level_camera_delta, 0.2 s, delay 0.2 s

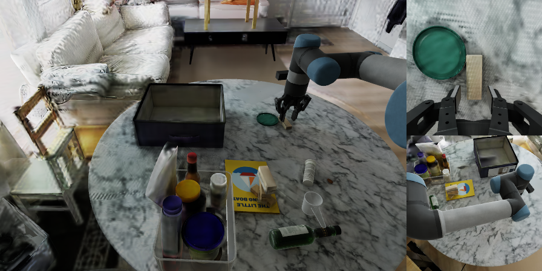R 329 567 823, 0 100 0, 98 0 19, 38. Camera 613, 0 63 78, 100 0 0

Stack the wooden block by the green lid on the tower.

R500516498500500500499
